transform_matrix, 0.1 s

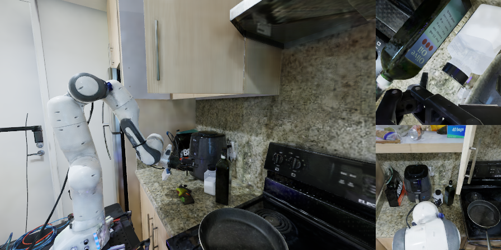R 522 -96 169, 78 -52 -35, 25 77 -59, 88. Camera -45 -742 539, 62 78 -13, 78 -62 -1
matrix: -0.570 0.245 0.784 0.522 -0.378 0.769 -0.516 -0.096 -0.729 -0.590 -0.346 0.169; gripper: 0.088

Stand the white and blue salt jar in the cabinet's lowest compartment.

matrix: -0.494 0.411 0.766 0.547 -0.193 0.807 -0.558 -0.091 -0.848 -0.423 -0.320 0.164
